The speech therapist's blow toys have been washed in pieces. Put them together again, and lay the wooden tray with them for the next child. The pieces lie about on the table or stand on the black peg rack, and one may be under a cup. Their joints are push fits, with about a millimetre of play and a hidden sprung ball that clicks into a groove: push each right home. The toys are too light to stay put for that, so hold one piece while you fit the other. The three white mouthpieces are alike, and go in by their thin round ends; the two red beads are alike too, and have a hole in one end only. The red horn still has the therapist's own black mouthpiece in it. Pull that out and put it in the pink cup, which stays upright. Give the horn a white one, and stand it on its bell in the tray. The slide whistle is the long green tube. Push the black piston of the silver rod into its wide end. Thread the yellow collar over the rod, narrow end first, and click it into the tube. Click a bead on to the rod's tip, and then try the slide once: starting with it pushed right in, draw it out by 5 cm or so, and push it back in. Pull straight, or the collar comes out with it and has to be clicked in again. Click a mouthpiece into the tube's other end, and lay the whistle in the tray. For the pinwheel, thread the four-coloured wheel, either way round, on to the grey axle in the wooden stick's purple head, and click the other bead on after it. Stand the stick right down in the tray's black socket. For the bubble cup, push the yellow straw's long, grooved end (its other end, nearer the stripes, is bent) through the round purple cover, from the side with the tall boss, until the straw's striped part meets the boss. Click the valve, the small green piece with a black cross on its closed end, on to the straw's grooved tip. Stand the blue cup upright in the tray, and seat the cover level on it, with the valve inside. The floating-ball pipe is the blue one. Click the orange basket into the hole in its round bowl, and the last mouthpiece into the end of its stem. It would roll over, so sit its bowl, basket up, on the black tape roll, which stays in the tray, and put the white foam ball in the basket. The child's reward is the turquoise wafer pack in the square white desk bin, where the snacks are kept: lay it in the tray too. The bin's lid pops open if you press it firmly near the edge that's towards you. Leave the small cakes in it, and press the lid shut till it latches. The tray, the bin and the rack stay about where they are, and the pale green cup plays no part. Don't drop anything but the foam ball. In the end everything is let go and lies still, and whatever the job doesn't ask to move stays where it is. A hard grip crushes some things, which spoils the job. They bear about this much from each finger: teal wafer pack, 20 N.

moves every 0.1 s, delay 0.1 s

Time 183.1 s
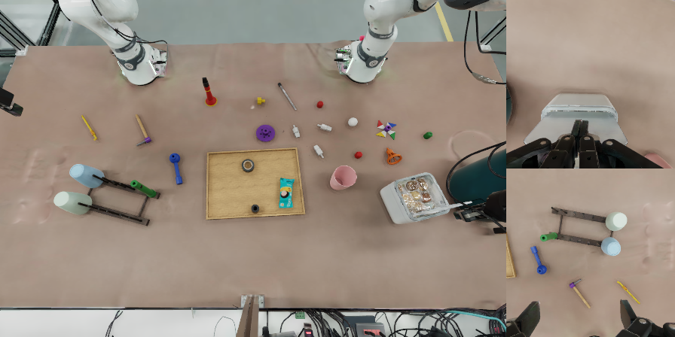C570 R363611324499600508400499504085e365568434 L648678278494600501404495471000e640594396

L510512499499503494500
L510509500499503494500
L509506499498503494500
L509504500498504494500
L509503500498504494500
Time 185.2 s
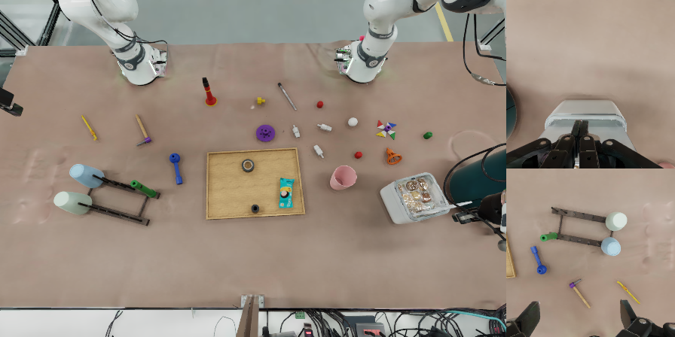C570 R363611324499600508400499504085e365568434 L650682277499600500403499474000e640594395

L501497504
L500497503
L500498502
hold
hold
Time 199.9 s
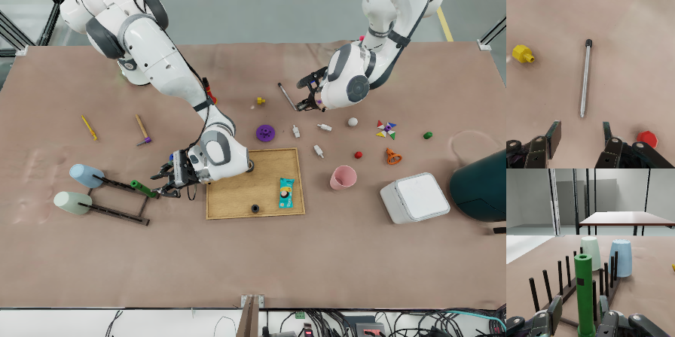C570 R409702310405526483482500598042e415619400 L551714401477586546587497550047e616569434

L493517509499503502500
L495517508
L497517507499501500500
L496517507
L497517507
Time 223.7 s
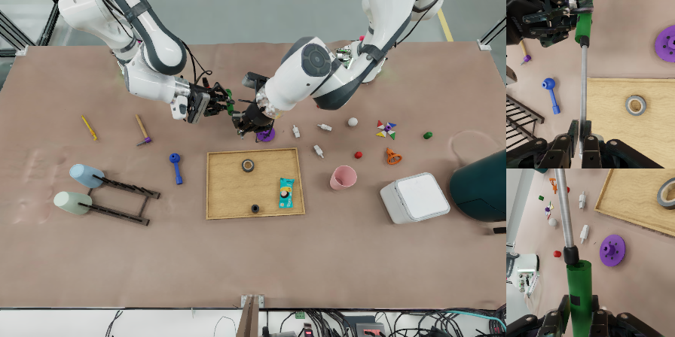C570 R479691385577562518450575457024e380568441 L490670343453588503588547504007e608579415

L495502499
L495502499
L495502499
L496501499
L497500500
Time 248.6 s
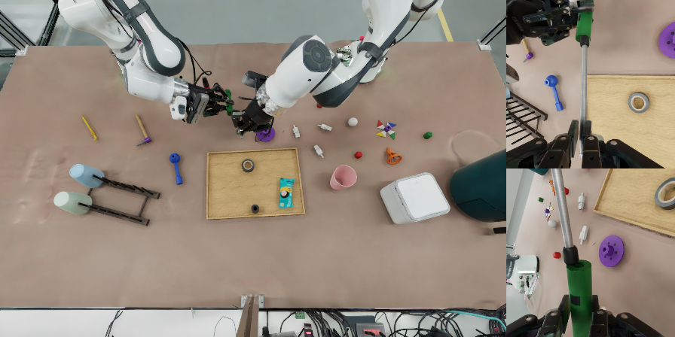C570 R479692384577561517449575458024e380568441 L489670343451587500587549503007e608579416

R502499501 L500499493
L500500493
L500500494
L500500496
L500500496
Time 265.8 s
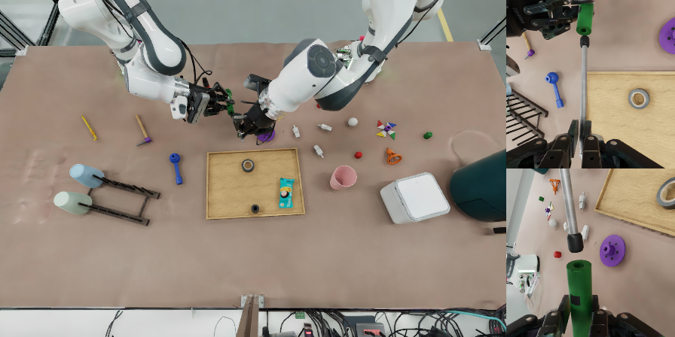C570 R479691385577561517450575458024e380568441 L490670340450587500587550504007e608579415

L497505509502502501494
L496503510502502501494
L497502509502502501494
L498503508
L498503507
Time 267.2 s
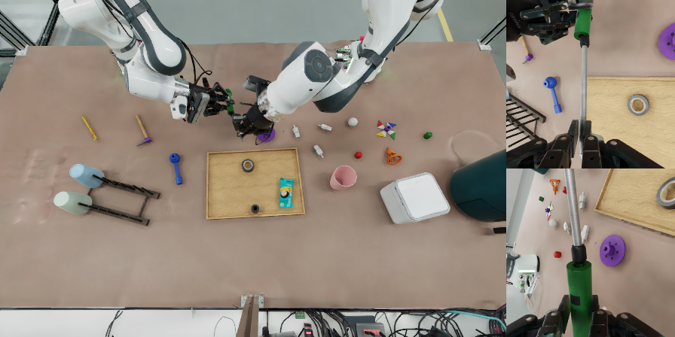C570 R479691385577561517450575458024e380568441 L489672342450587503587549504007e608580414

L501498502
L501498502
L501499501
L501499501
L501499501
L501499502
L501499502
L501499502
L501499502
L501499502
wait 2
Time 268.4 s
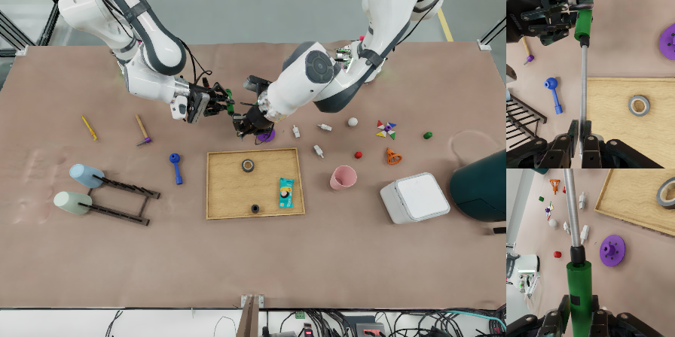C570 R479691385577561517450575458024e380568441 L489672342450586504586550504007e608580414

hold
hold
hold
hold
hold
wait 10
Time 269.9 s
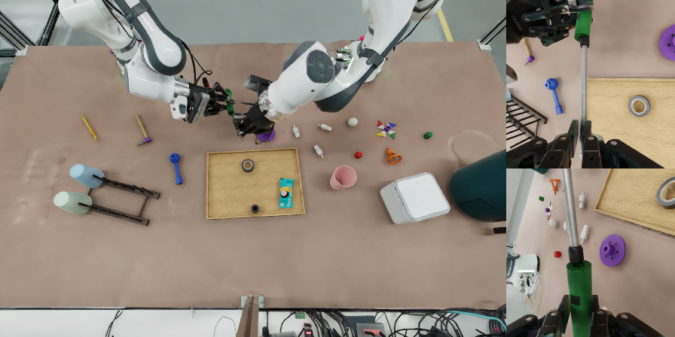C570 R479691385577561518450575458024e380568441 L489672342450586504586550503007e608580414

hold
hold
hold
hold
hold
hold
L501501500
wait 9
L500501501
L499501503
L498503506
L497504508
L497504508
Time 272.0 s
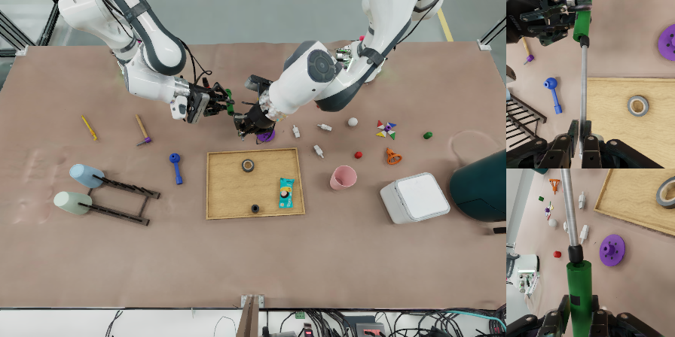C570 R479692385577561518449575458024e380568441 L490672343450586503586550504007e608579415

L496504510
L495504512
R501499498 L494505513
R501498498 L493506516
R502498498 L493507518
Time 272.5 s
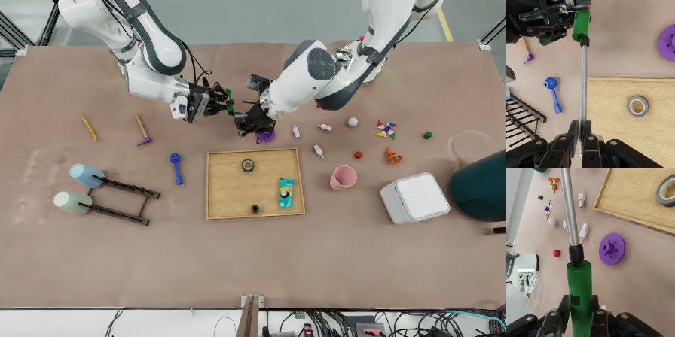C570 R479692385577562518449575458024e380568441 L490673343449586502586550504007e609579415

R502498497 L492507518
R502497496 L492508520
R503496495 L491508521
R503495494 L491509522
R503495493 L490509523
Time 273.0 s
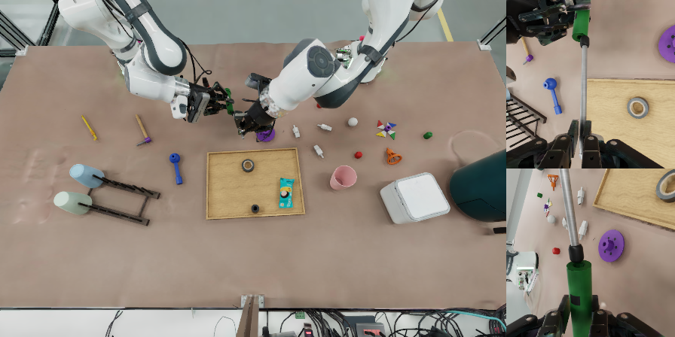C570 R478693387576562519449575458024e380568441 L490673345449586501586551503007e609578416

R504494492 L489510525
R504493491 L489510525503502500494
R504493490 L488510527503502500494
R505492488 L488511528503502500494
R505491488 L487511529503502499494
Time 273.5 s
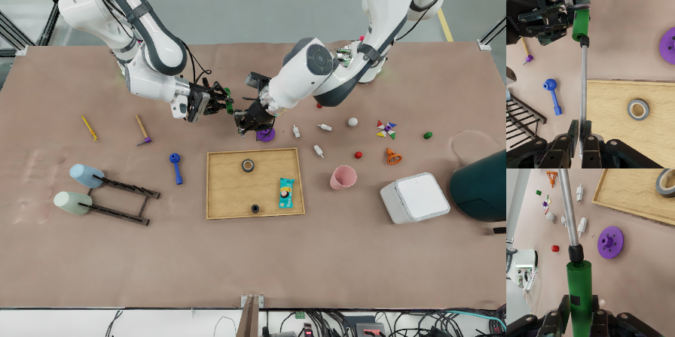C570 R478694388576562520449575458024e380568441 L490674346449586500586551503007e609578417

R506490487 L500500500500500500494
R507489486498502498490 L500500500
R507489486498502498490
R505491488 L498501502
R504493490 L497502505
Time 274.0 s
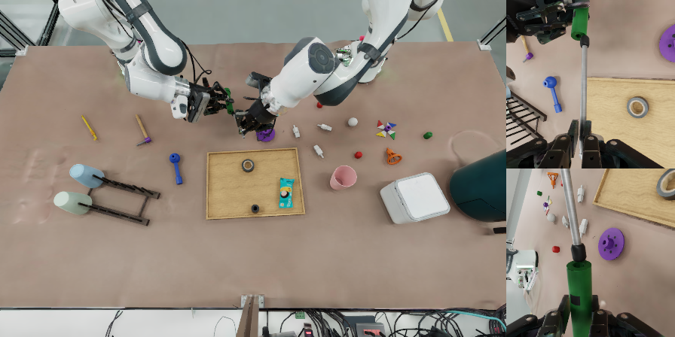C570 R478693387576562519449575458024e380568441 L490674345449586498586551504007e609578418

R504494491 L496502506
R504494491 L496503506
R504494491 L496499501
R504494491 L497496497500502499494
R504494491 L498492492
R503495492 L497489489500503499494
R502497494 L497491492501503498494
R501500498 L496494495501503498494
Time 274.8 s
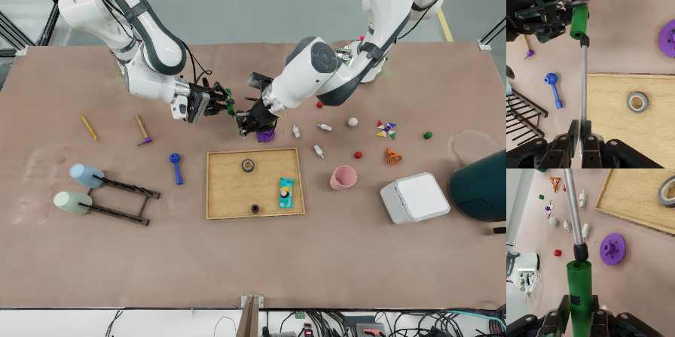C570 R479691385577561518450575457024e380568441 L491672343449586497586552503007e609577418

R499502501 L495497498501502498494
R498504503 L494499500
R498504503 L494499500
R498504503 L494499500
R498504503 L494499500
R498504503 L494499500
R498504503 L494499500
R498504503 L494500500
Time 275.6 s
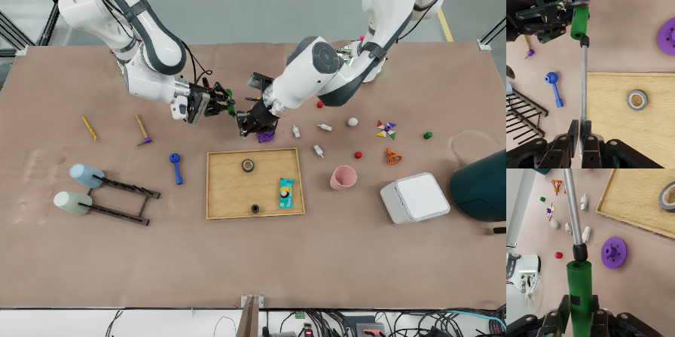C570 R480690384577561518450575457024e380568441 L491671342449586498586551503007e609577418

R498504503 L494501500
R498504503 L495503499
R498504503 L496504498
R499503502 L496504497
R499502501 L496504496
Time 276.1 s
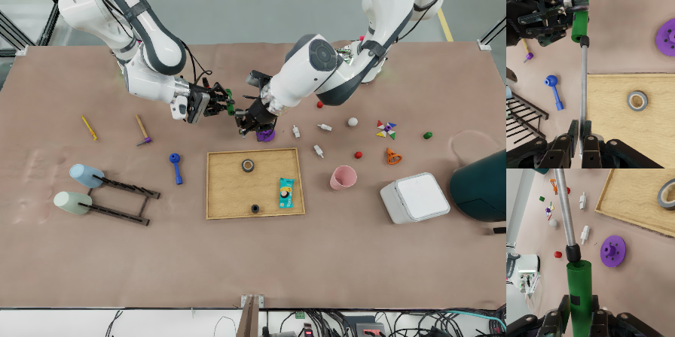C570 R479691384577561518450575458024e380568441 L491670343450587499587550501007e609577418

R500501501 L497503496
L497503496
R501501502 L497503496
R501501502 L497503497
R501501502 L497503497
R501501502 L497502497
R501501502 L497502497
R501501502 L497502496
R501501502 L497502497
R501501502 L497502496
R501501502 L498501494
L499500491
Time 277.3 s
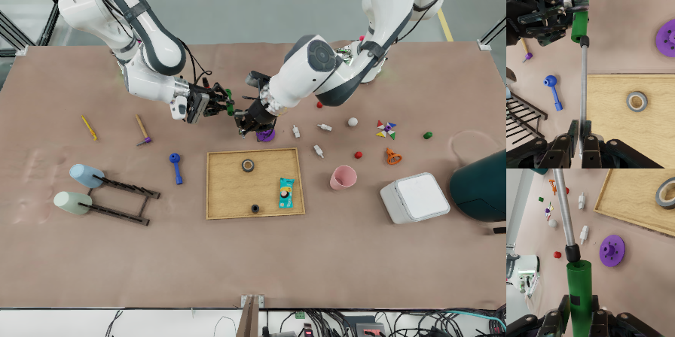C570 R479691385577561517449575458024e380568441 L491671343451587499587549501007e609578417

L499500491
L498499491
L498499491
L498499491
L498500491
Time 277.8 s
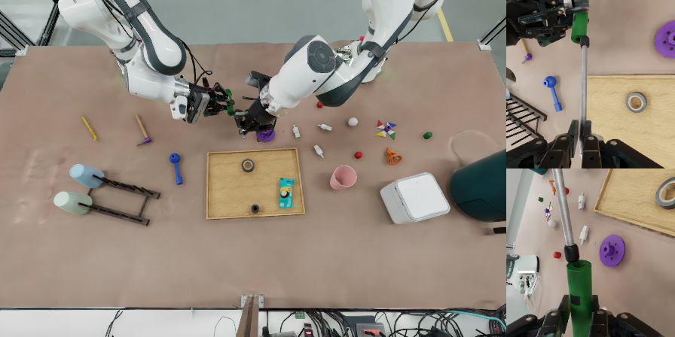C570 R479691385577561517449575458024e380568441 L491671343451587500587549502007e609578417

L498500491
L498500491
L499500492
L499499493
L499499493
L499499494
L499499494
L499500494
L499500494
L499500494
L499499494
L499499494
L499499494
L499500495
L499500495
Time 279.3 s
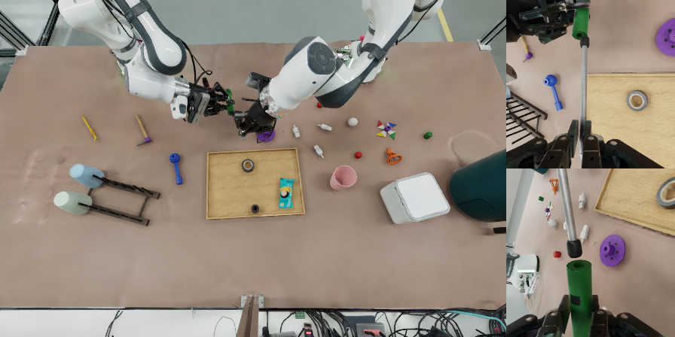C570 R479692385577562517449575458024e380568441 L491670342451587500587549502007e608578416

L499500496
L499500496
L499500497
L499499497
L499499497
L497500499502500502494
L496501502505500503494
L496501502505500503494
L496500503505499503494
L495499503504499503494
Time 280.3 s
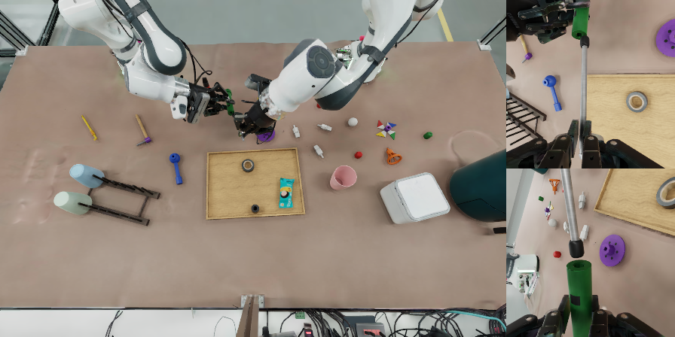C570 R479692385577562517449575458024e380568441 L490672342451587501587549502007e608579415

L496497505503499503494
L496497506502500503494
L496496506502500503494
L496496505502499503494
L497497504502499503494
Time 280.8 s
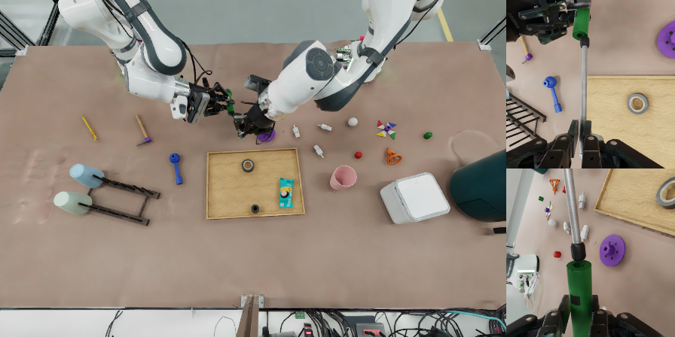C570 R479692385577562517449575458024e380568441 L490672342450587502587549503007e608580415

L498497504502499503494
L498497504502499503494
L498497504502499503494
L498497504502499503494
L498497504502499503494
L498497503502499503494
L500498502
hold
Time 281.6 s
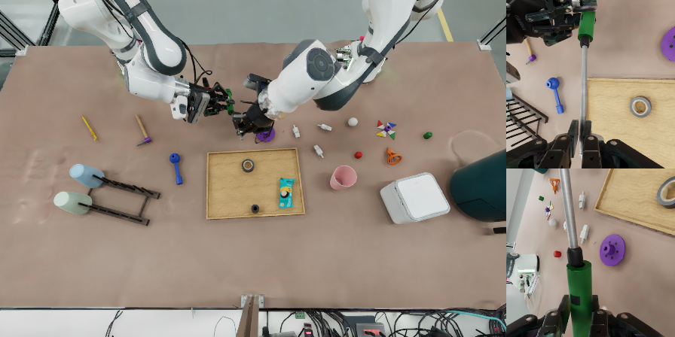C570 R479692385577561518450575458024e380568441 L489671343449586503586551505007e608579415

hold
hold
hold
L502501501
L502501501
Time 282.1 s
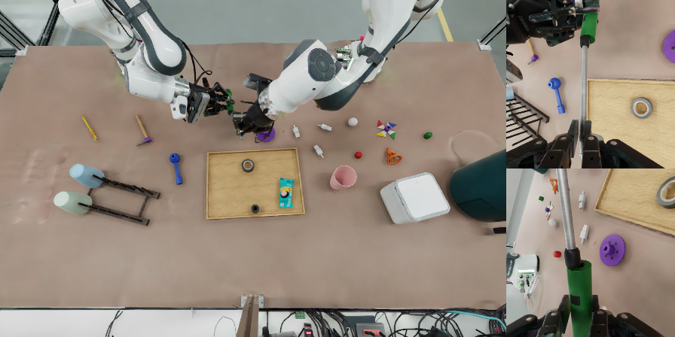C570 R479692385577561518450575458024e380568441 L489671343448585504586552506007e608579415

hold
hold
hold
hold
hold
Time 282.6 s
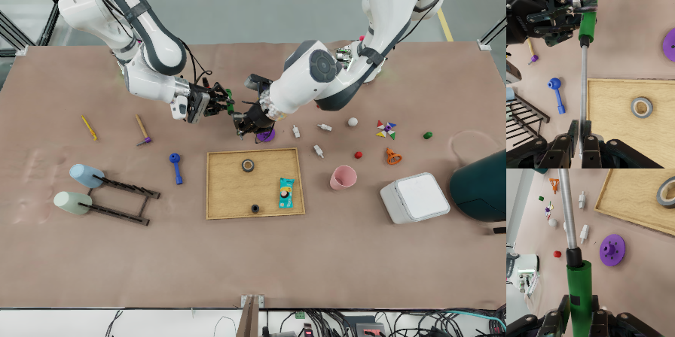C570 R479692385577561518450575458024e380568441 L489671343448585503585552505007e609579415

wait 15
L501501500
L502502500
L503502500
L503502501
L503502501
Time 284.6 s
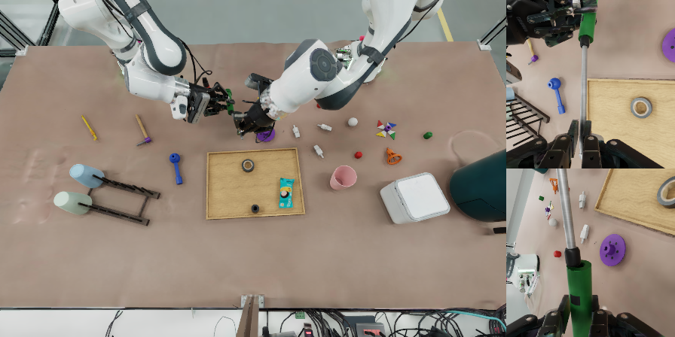C570 R479692385577561518450575458024e380568441 L489671343448585503585552505007e609579415

L503501500
L502501500
L502501500
L502501500
L502501500
L502501500
L502501500
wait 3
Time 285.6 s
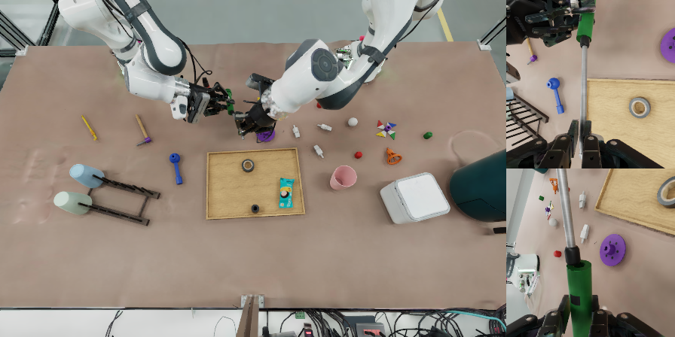C570 R479692385577561518450575458024e380568441 L490671343448585503585552505007e609579415

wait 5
L499501502
L498501503
L497503506
L496504508
L496504509
L496505511
R500499498 L495506513
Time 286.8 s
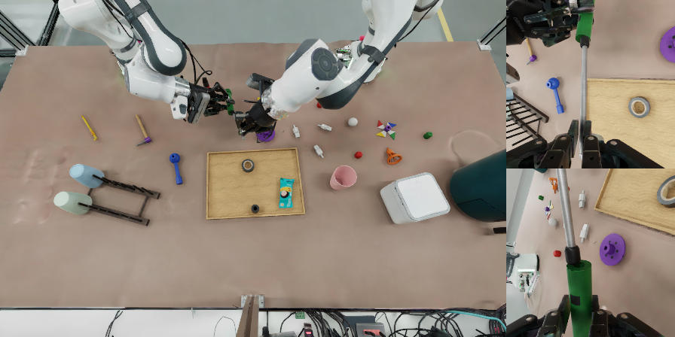C570 R479692385577561518450575458024e380568441 L490672343448585503585552505007e609579416

R500498498 L494506514
R500498498 L493507517
R501497498 L493508519
R501497497 L492508520
R502496497 L492509521
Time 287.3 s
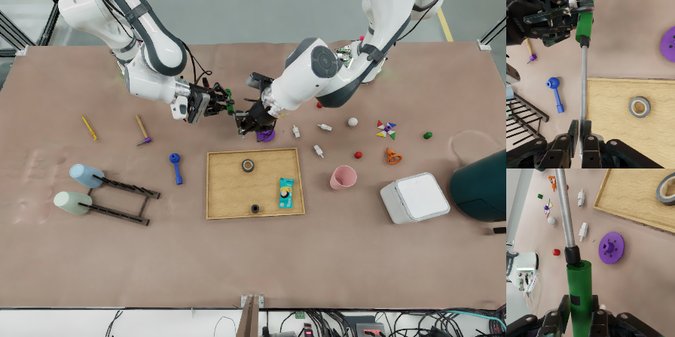C570 R479693386576562518449575458024e380568441 L490672344448585501585552504007e609578416

R502495496 L491510523e500501499
R502494495 L491510524503501499494
R503494494 L490510525503501499494
R503493493 L489510526503502499494
R503492492 L489510527503502498494
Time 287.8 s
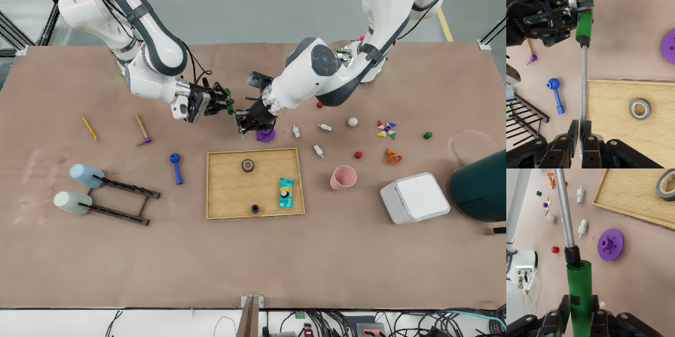C570 R478694387576562519449575458024e380568441 L490673346447585500585553504007e610578417

R504491491 L488511528503502498494
R504490490 L488511530503502498494
R505490488 L500500500500500500494
R505489487499502498490 L500500500
R505489487499502498490
